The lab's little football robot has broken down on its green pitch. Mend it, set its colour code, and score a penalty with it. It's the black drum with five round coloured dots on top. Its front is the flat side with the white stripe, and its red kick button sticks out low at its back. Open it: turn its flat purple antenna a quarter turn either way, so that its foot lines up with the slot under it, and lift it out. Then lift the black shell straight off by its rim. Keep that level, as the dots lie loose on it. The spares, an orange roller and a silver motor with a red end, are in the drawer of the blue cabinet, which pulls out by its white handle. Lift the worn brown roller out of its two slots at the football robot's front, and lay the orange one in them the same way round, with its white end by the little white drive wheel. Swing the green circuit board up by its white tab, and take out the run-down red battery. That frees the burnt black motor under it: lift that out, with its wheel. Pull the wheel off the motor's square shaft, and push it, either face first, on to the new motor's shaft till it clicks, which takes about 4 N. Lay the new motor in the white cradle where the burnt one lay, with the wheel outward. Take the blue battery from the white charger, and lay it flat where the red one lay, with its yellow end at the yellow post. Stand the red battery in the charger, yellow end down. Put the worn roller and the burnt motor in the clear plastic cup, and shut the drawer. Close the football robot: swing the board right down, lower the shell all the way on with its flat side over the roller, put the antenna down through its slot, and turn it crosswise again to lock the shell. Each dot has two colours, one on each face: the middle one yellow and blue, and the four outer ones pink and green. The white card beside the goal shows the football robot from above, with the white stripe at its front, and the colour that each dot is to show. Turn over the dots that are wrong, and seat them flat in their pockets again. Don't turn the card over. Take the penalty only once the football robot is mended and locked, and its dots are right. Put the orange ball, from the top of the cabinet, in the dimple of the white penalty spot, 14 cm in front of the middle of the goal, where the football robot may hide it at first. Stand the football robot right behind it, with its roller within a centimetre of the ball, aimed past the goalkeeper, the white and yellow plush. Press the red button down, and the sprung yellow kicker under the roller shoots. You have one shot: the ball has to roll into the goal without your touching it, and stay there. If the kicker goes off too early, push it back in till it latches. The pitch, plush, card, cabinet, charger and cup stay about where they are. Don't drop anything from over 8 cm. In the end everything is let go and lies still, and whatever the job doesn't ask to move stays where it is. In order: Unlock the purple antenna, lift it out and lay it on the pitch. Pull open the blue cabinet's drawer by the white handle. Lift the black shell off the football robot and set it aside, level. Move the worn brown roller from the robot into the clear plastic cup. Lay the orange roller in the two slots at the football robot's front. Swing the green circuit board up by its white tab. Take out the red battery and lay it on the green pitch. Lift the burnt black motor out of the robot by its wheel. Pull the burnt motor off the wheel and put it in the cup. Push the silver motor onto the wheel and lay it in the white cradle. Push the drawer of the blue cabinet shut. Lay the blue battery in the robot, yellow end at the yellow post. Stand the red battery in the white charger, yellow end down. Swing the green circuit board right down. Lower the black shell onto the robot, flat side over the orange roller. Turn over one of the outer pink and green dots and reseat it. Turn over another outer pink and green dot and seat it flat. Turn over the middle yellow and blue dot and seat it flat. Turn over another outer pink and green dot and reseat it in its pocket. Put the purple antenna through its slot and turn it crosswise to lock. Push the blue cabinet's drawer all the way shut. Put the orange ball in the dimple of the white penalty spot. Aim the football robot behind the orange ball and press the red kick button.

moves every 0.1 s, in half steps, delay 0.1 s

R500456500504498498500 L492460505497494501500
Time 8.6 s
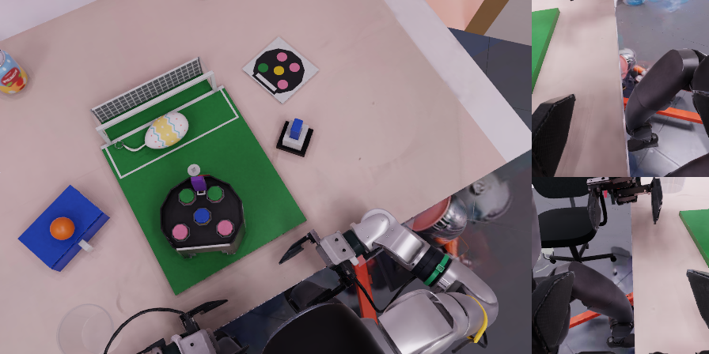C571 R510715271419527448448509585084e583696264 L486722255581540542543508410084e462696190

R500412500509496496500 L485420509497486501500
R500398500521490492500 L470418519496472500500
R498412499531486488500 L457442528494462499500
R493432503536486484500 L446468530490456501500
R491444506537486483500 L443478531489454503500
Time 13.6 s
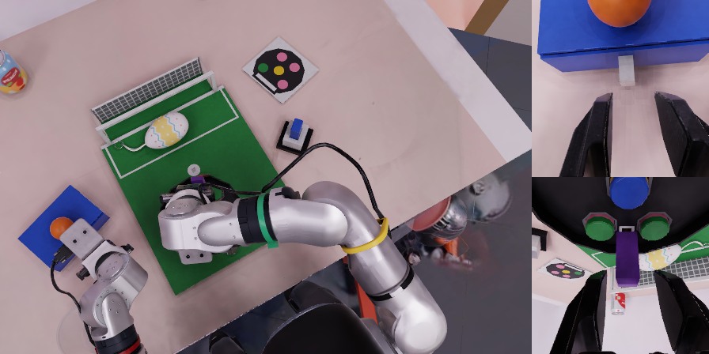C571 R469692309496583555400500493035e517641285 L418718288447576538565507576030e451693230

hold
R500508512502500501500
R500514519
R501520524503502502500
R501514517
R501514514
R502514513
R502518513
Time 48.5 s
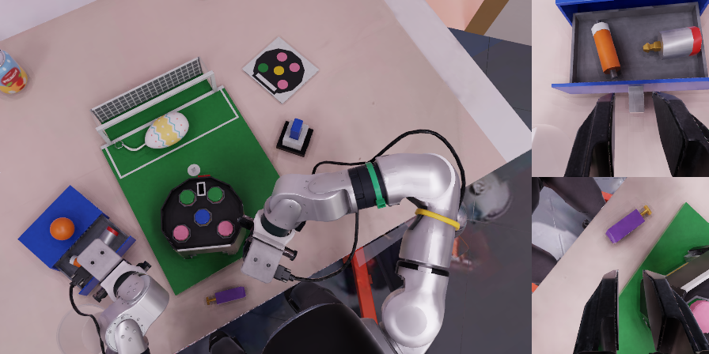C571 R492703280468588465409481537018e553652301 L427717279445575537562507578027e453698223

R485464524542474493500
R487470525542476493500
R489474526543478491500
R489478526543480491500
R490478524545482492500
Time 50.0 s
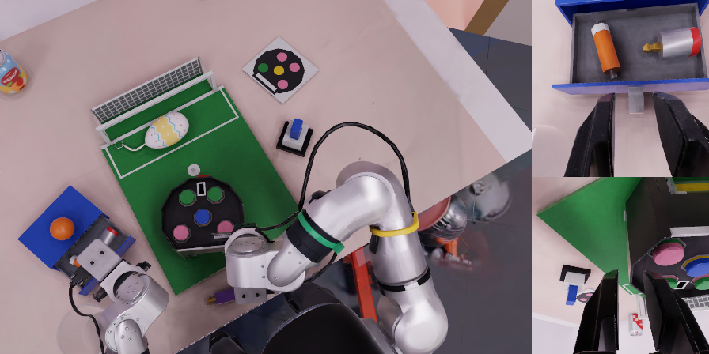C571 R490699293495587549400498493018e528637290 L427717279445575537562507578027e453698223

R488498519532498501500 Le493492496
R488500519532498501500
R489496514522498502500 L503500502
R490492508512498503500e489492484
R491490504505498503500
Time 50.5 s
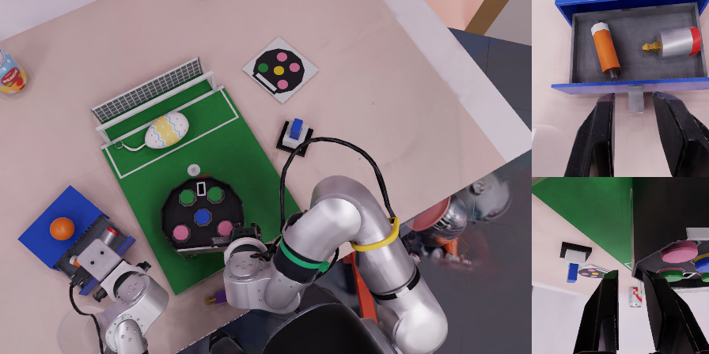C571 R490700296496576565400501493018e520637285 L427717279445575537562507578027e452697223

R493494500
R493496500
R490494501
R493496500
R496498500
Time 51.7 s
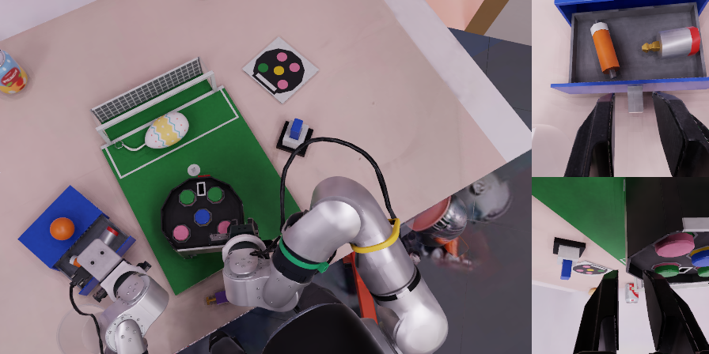C571 R489700298494574566400500491018e520637285 L427717279446575537562507578027e452697222

R498510515
R499512513
R498514515
R499510509
R498508508
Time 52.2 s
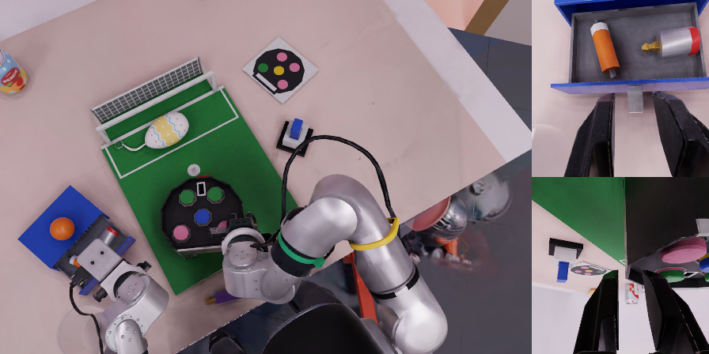C571 R488703301493574567400499491018e520639286 L427717279446575537562507578027e452697222

R499510509
R499512509
R499508506
R500504504
hold
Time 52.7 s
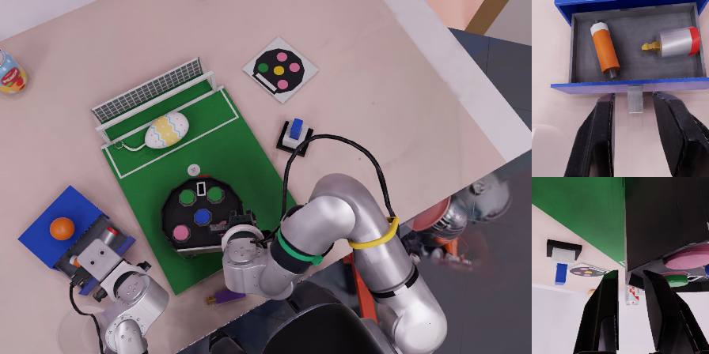C571 R488704303493574567400499491018e520640287 L427717279446575537562507578027e452697222

hold
hold
hold
R500502500499500502482
R500500500499500502482
R500500500500500500493
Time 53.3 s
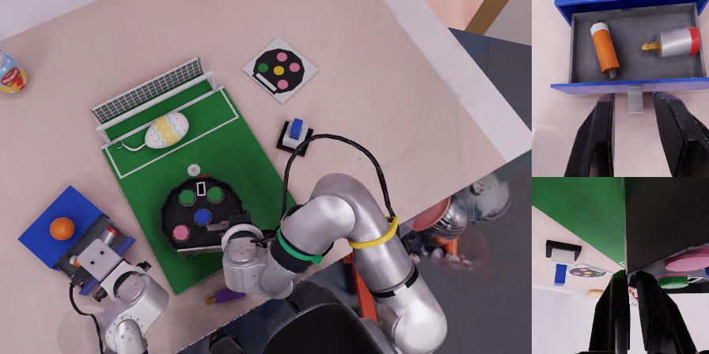C571 R488705303494574567400499491005e520640287 L427717279446575537562507578027e452697222

hold
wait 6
R498488499
R498476499
R499450497
R501432498
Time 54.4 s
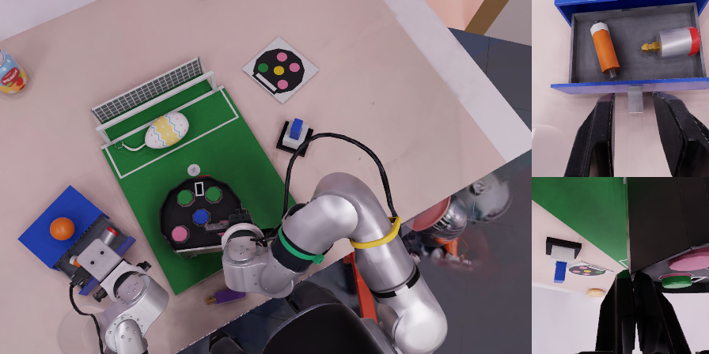C571 R488702303493574567401500490002e521638287 L427717279446575537562507578027e452697222

R504422500
R503424499
R508422502
R513422506
R540448520
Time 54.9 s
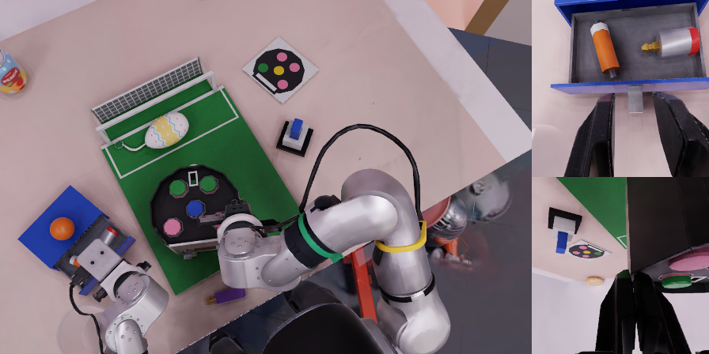C571 R488686303493574567401500490002e530630285 L427717279446575537562507578027e452697222

R561474531
R565494531
R567498532502500501498e572492502
R568500535e575498500
R568500535
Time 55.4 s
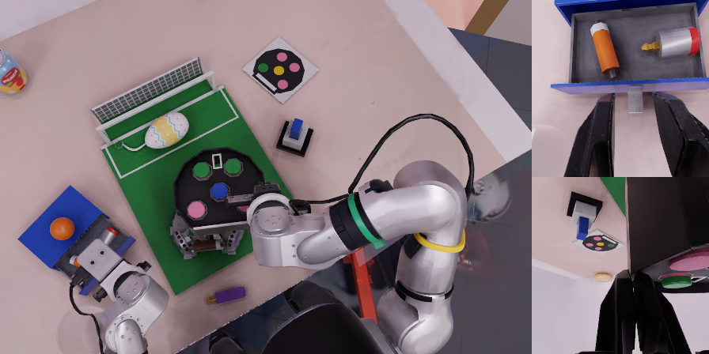C571 R500681309492574567401498490002e545627286 L427717279446575537562507578027e452697222

R568506535
R570502536
R565500535
R566502534
R570502536500498496498
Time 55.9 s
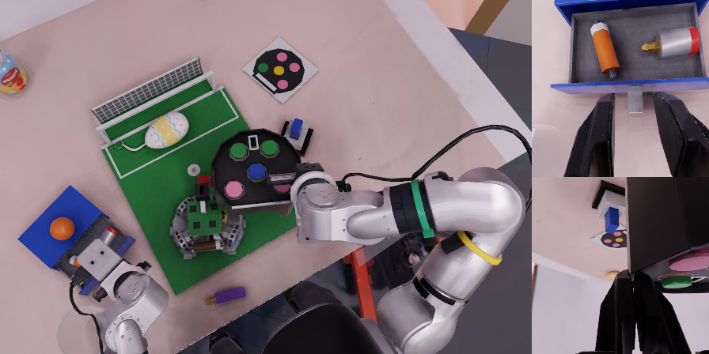C571 R514681316491574566401496491002e563631286 L427717279446575537562507578027e452697222

R566500534
R568502535
R571502537
R567500536
R568500535
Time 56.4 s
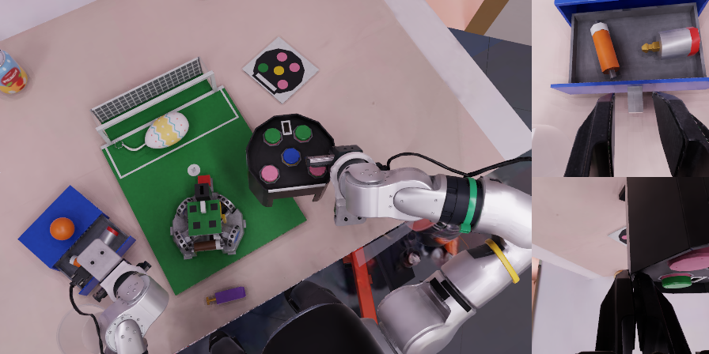C571 R529681324490575566401496490002e578642283 L427717279446575537562507578027e452697222

R570498536
R566498534
R565496535
R567492536
R562490533
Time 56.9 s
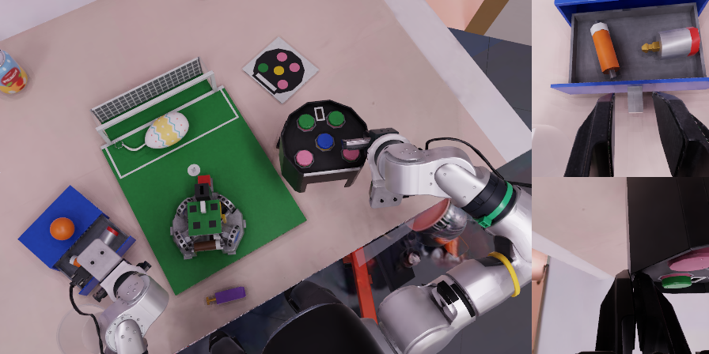C571 R543682331491575565401497490002e585652279 L427717279446575537562507578027e452697222

R563490534503498499498e508502486
R564490537e506494490
R560484537506498501498
R553472540509496505498
R562486536
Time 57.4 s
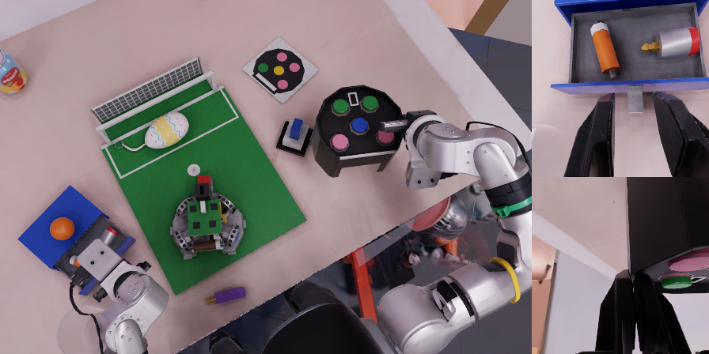C571 R558683338491576565401498489002e587653277 L427717279446575537562507578027e452697222

R563490534
R562490536
R565488540
R563486539
R566490538
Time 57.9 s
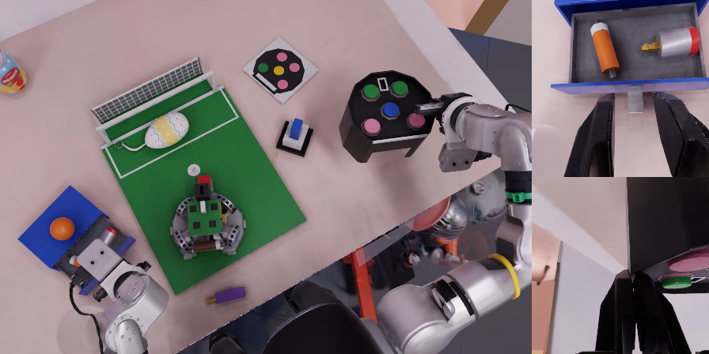C571 R572682345490576565401497489002e585651279 L427717279446575537562507578027e452697222

R567492539
R563490539507500497498
R559508538507498497498
R551530536506496499498
R534524528506496499498
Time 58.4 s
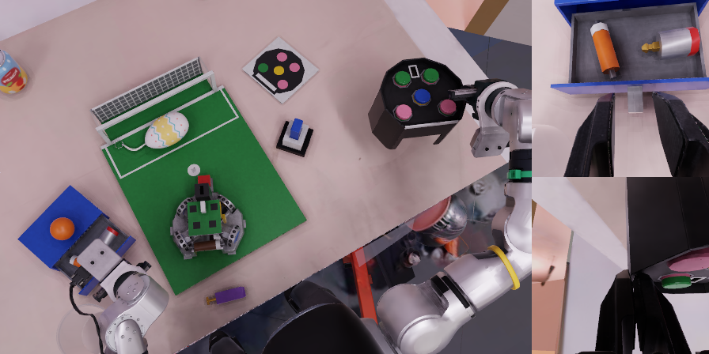C571 R586684352491576564401498490002e582647282 L427717279446575537562507578027e452697222

R511532521508496502498
R495548516509496505498
R491568511505498503498
R489560510505498503498
R488544512507498504498
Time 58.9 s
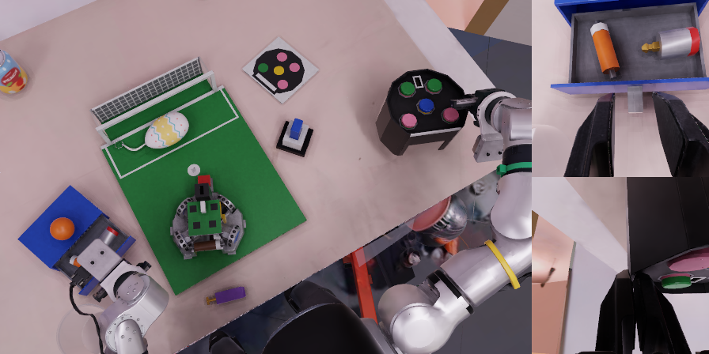C571 R591697353491577564401499488002e581649284 L427717279446575537562507578027e452697222

R492534509508500502498
R494528510508500502498
R495522509505500503498
R499518509
R498512508505502503498
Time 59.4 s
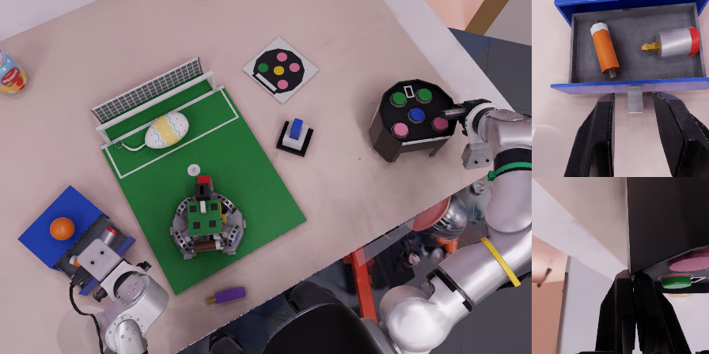C571 R589705353490576564401498487002e581651285 L427717279446575537562507578027e452697222

R501506510506502501498
R503508507506502501498
R504510505e504510500
R503510507
R497506505
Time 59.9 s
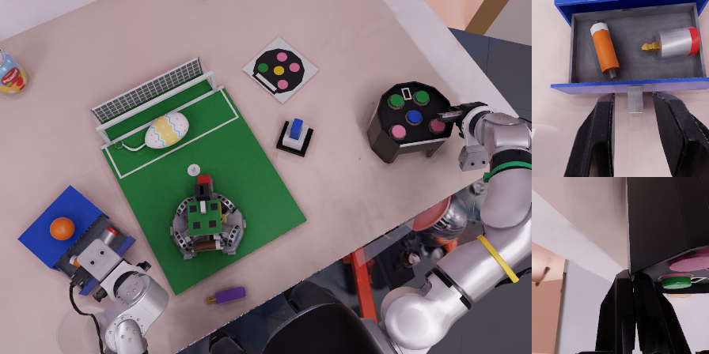C571 R589708354489575566401498486002e580652286 L427717279446575537562507578027e452697222

R498506503
R498506499
R501506498
R501506498
R501506498
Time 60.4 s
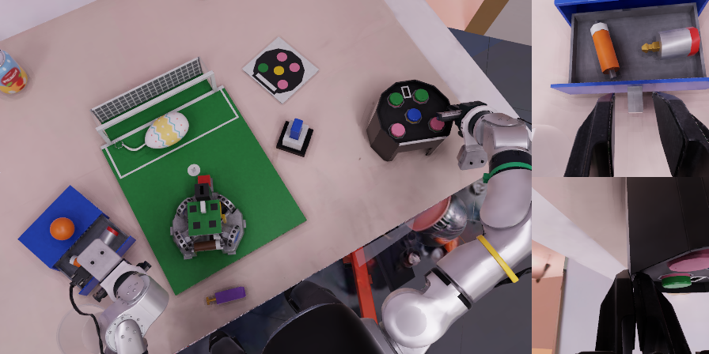C571 R589708355489574567401498486002e580652286 L427717279446575537562507578027e452697222

R501506498
R502506497
R502506497
R502506497497502501515
R502506497497504501515
R502504497497504501512
R506502499
R503502499
hold
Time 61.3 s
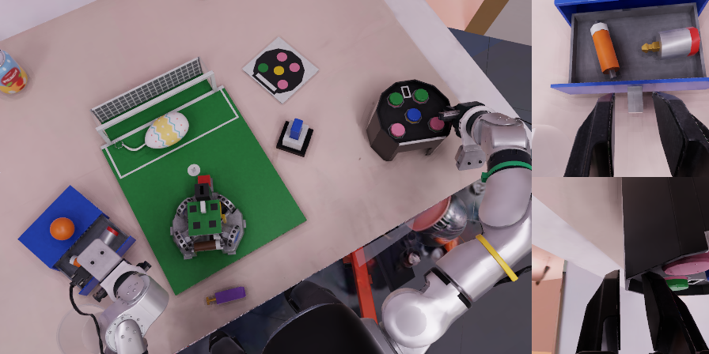C571 R588709355489574566401497487016e580652286 L427717279446575537562506578027e452697222

hold
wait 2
R503476483502500501500
R503454469
R483436482509498505500
R461440506512494507500
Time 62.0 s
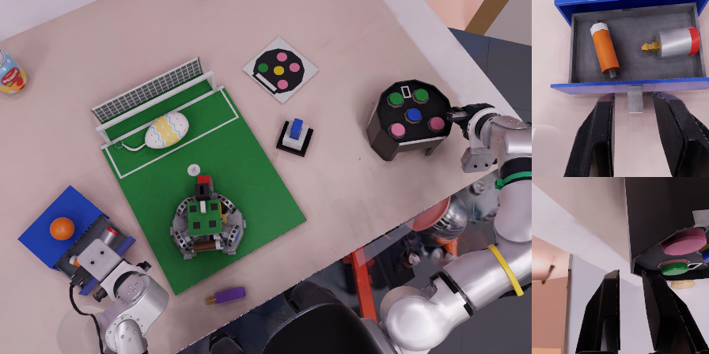C571 R590703352489573568401495490016e584651282 L427717279446575537562506578027e452697222

R448432527517494510500
R447428536521496515500
R445424536523496516500
R444424538523496519500
R454442528518496513500
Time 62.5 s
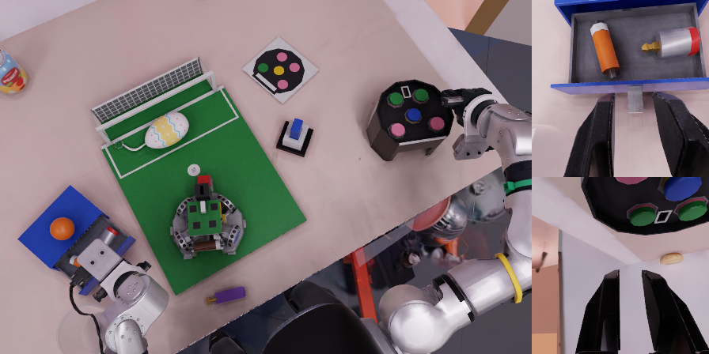C571 R582691356483564575401488488016e585651279 L427717279446575537562506578027e452697223

R446428535522498518524 L491472523515502502500
R434408542528500524524 L483444543532504506500
R417384550531500533515 L474422554541506509500
R417376550532502536500 L472416553544508513500
R422372543531504541500 L475414553542512516500
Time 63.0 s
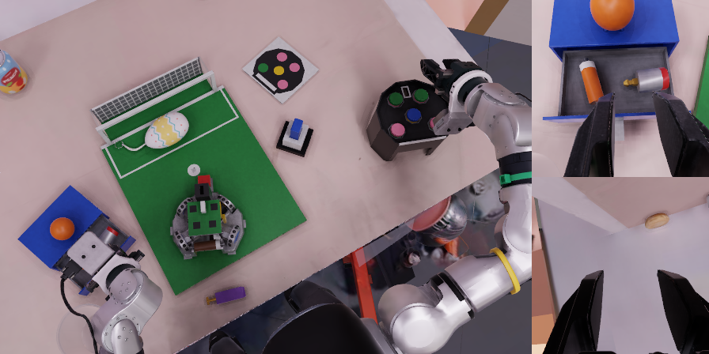C571 R570675364476550583404476487040e583649282 L425708286445566551565495576027e451695224

R424372540529506544500 L478414550541514518500
R430378534526508546500 L484418544539518521500
R432384531523510547500 L489420540536520522500
R440398522519514549500 L496426537533522527500
R445408518515514549500 L501432536530524528500
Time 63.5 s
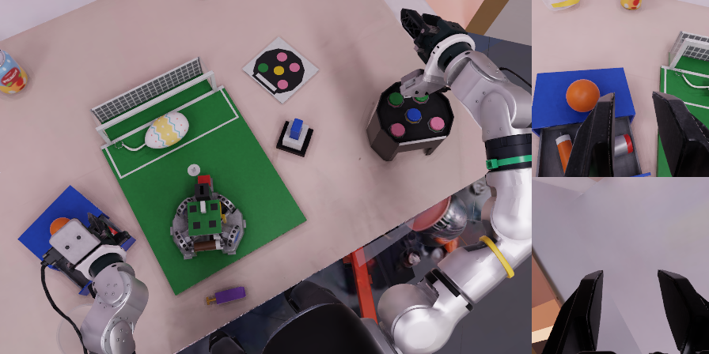C571 R557654372473530592413453489041e578645286 L422691297447541574576485563027e449692224

R448424512509514550500 L511438532527526528500
R450438509505514550500e486504515 L515444528524528529500
R459452505501514548500e490506513 L520454521520528529500
R461450499502510543500 L518462516515524526500
R465446495503506537500 L517470510511518521500
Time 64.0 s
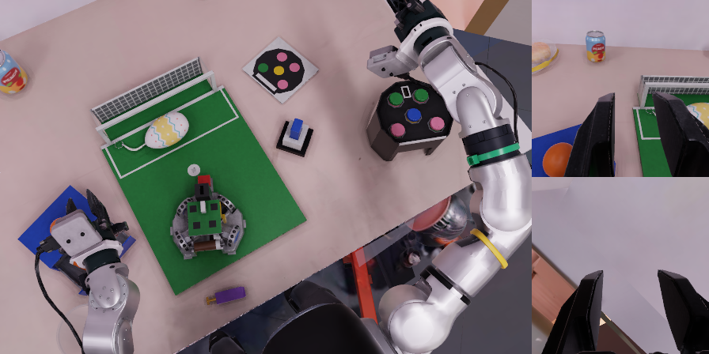C571 R548646375478522595430429500041e575645289 L425679303459516590590491543027e447690221

R479466496501504524500 L510480506508510514500
R482476496502504520500 L510484504505510510500
R483480497501504517500 L508488502505508510500
R482480496500502519500 L508488502504510512500
R483480497498502518500 L508488502504508512500
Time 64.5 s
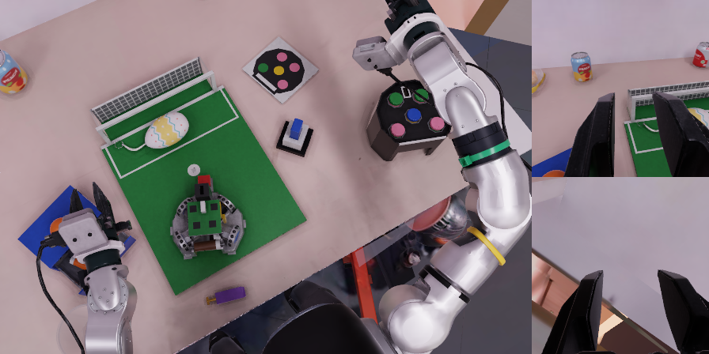C571 R545643375480521596441420506041e573645290 L428675305468508594595498533027e446689220

R484482495498502518500 L508486502503508511500
R483482494498502518500 L508488502504508509500
R487480494501502514500 L504490500505506508500
R489480495504500509500 L500492500504502505500
R490480496506500506500 L495496497
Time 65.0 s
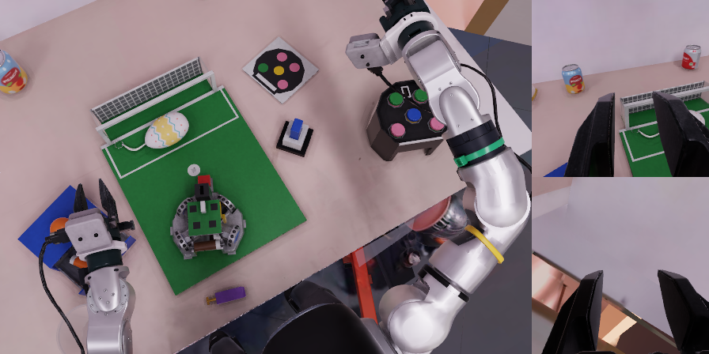C571 R543643375481524595448415511041e573645290 L431673306474504596597504526027e446689220

R490480496506498506500 L494498499
R492480498506498506500 L494498499
R492480498504498505500 L494498499
R495482497505498503500 L494498499
R497486498 L497498498
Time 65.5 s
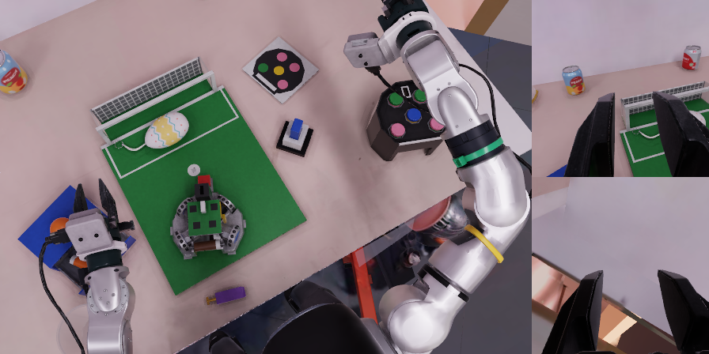C571 R542642375481523595449414510041e572645290 L431673306474503596596504526027e446689219

R498492499 L497498498
R501494498
R503496499
hold
hold
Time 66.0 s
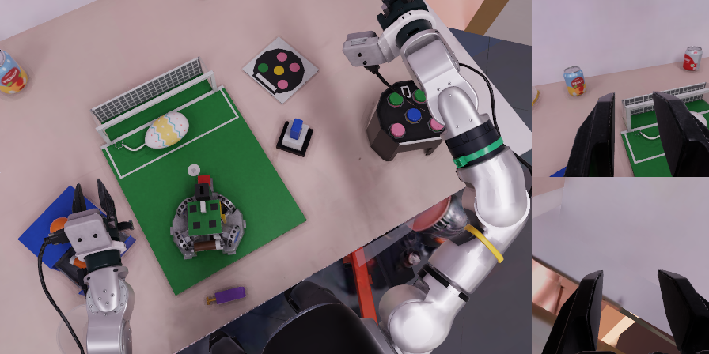C571 R542641375480521596450414509041e572645290 L430673306473503596596504526027e446689219

hold
R490506496490506513500 L517494503503512511500
R481512493480510525500 L534486507502524523500
R471522487472512534500 L548484506504532531500
R464528482470510533500 L552488506503534533500
R464532475467510531500 L555494503502536532500
R465538474463510529500 L556498501499536532500
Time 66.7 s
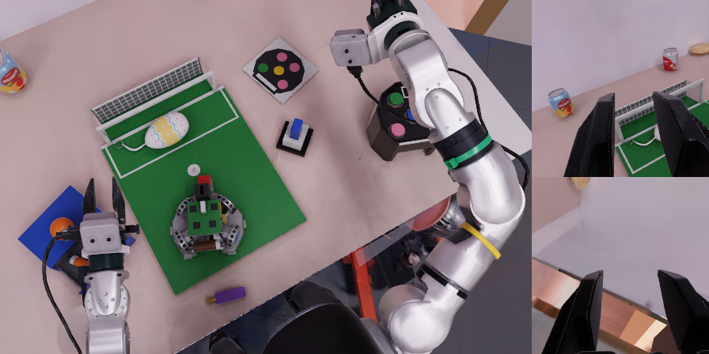C571 R538644372482532593467409525041e570644291 L438670307492498600597521508027e445687217

R463542468462508528500 L554506496496534533500
R463544465460508527500 L555514494496534533500
R460550459459506524500 L553522490494534532500
R458554453458504523500 L551528489493534531500
R460560450457502520500 L547536484492532532500
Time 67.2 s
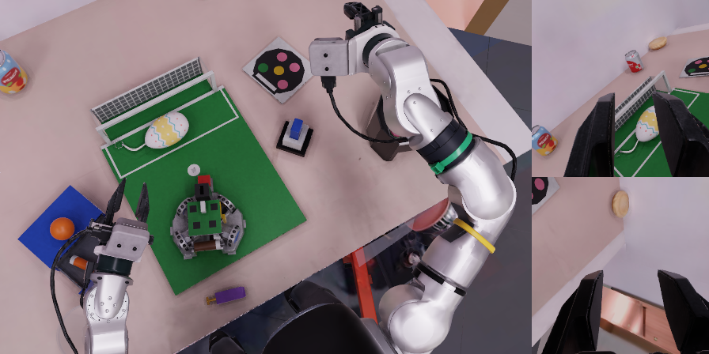C571 R530653365479553582487415552041e567643293 L450672305518502598588544482027e444684215

R460564447456502518500 L545542483490530531500
R472548462470500510500 L531532488494522522500
R474548458471500508500 L528534489492520521500
R473552453467500508500 L528540485489522521500
R477548458470500507500 L526536485490520520500
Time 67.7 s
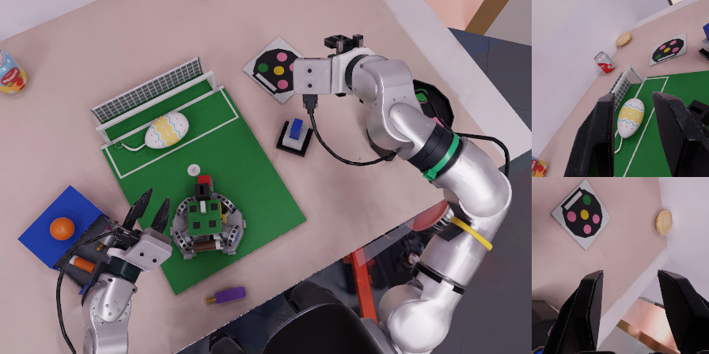C571 R523664356473570566497430572041e566643293 L458679302536513592573558464027e444683214

R474550454468498506500 L524540484490520520500
R473554448465496507500 L524546480489520521500
R477548453470498507500 L519542481490518520500
R476546448468496506500 L518544478487518520500
R476548440466496505500 L516550477486520522500
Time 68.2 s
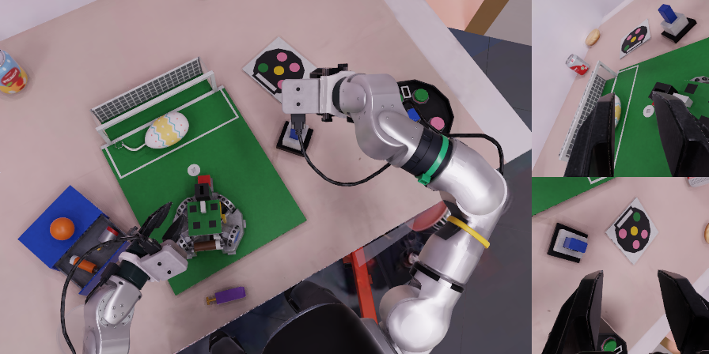C571 R518674346468581548499449586041e565645294 L463688298546527585556566449027e443682213

R479544447470496503500 L515544479487518520500
R479544442468496502500e496518510 L512548477487518520500
R479546438467494503500e496518510 L511552474485520521500
R481536444472494504500 L510546476486518519500
R480530441472494504500 L509548475486518519500
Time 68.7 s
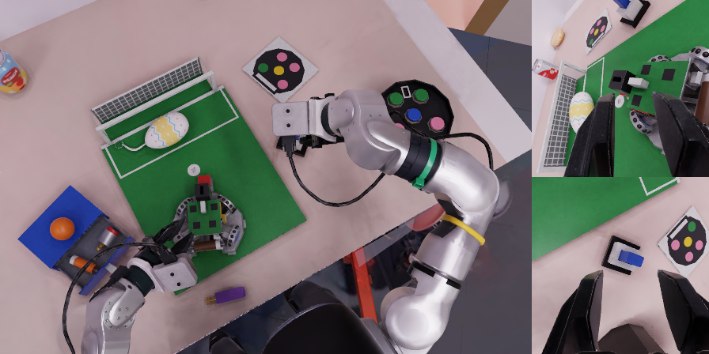C571 R513684334465590527497470596041e565647296 L466698293551543574537567436027e443682212

R483536440471496501500 L509548475487518520500e503508499
R483538440469494500500 L507548476487516520500
R491524461481496500500 L505530484493510512500
R491520469483496501500 L503524488492508509500
R493520470486496501500 L506524487493508507500
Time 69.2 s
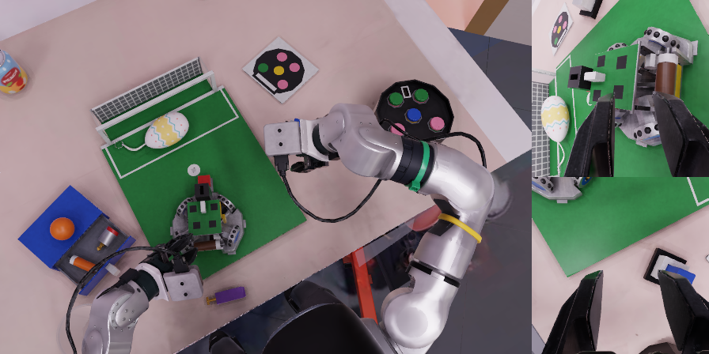C571 R510690323463592509495488599041e564649297 L468707289552556564520566427027e443682212

R493520470486498501500 L504526486493508507500
R493516472487498502500 L505520489494508506500
R495514478488498500500 L504518490494506506500
R495512481490498501500 L504516493495504504500
R497512482491498499500 L503512495496504502500
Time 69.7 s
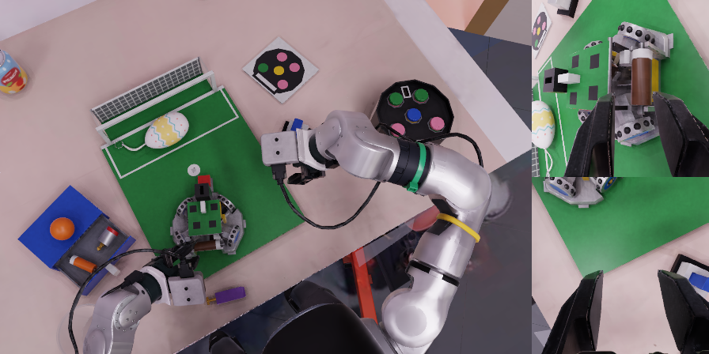C571 R508693318462593501493496600041e564650297 L468711286551562559512563423027e443682212

R499512483491498499500 L506510494496504502500
R499512483491498499500 L506510494496506502500
R497510486493498500500 L505508496
R499506490 L504504498
R499504494
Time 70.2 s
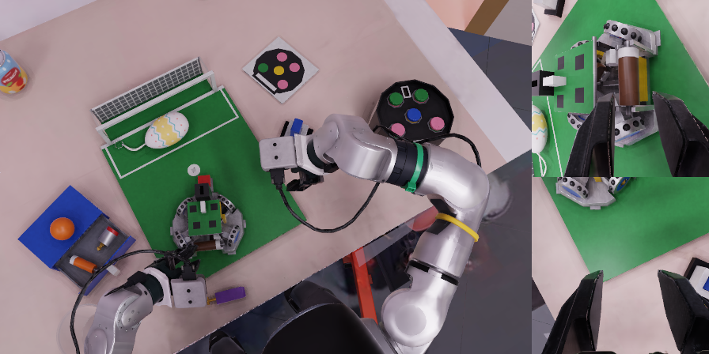C571 R508695315462592496492501600041e563651297 L468713285551565556508561422027e443682213

R500504496
R501504498 L503500502
R502504497 L503500502
hold
hold
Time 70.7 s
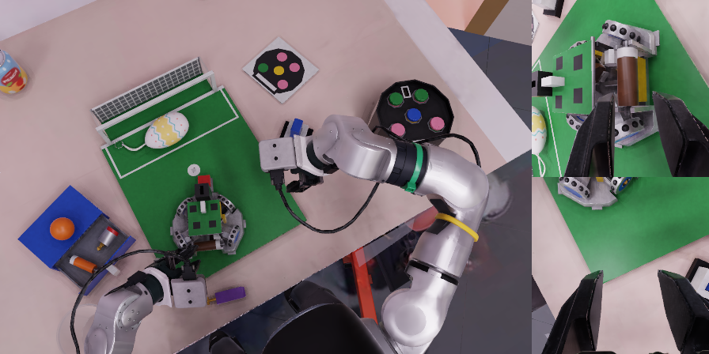C571 R508696315462592495492502600041e563651298 L468714285551565556508561421027e443682213

hold
hold
hold
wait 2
L507506507501498503500
L512512515
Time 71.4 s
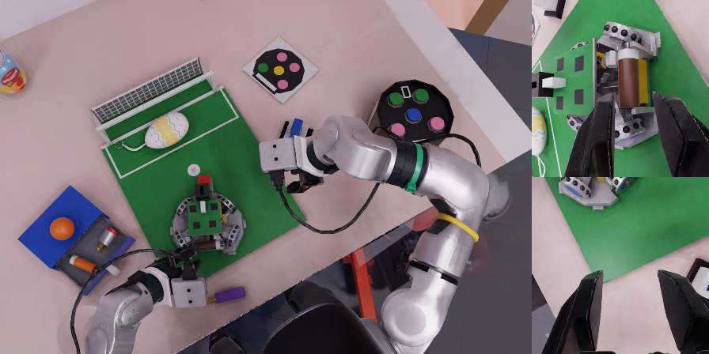C571 R508696315462592495492502600041e563651297 L469713285552565556508561421027e443683213

L515514518503498507500
L509510512
L506508509
L506508509
L508508510
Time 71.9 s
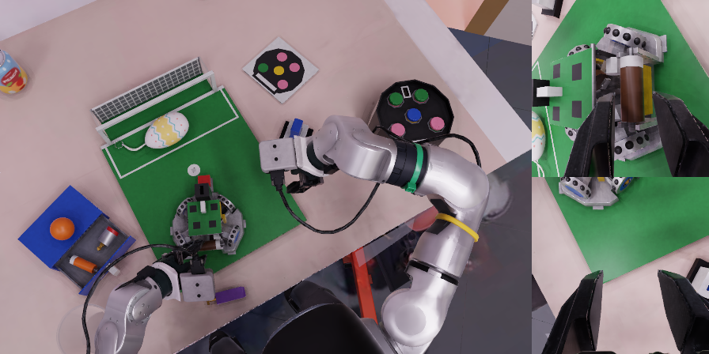C571 R508696315462592495492502600041e563651297 L471716288550565557508562422027e444684215

L507510511
L504512512
L504512509
L501508506
L498502503
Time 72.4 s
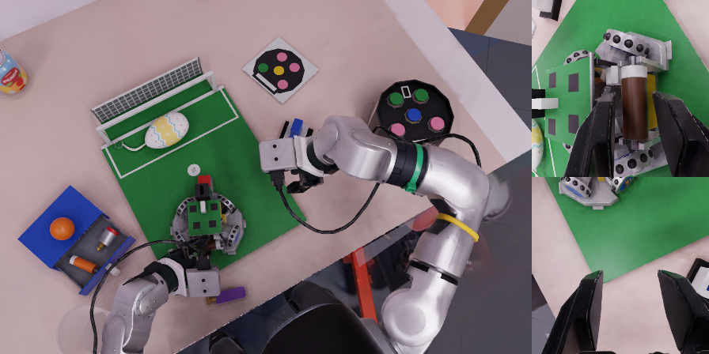C571 R508696315462592495492502600041e563651297 L473718290551565557507562422027e445686217

hold
hold
L499500502501498503473
L499500502501498503473
L500500500502500501485
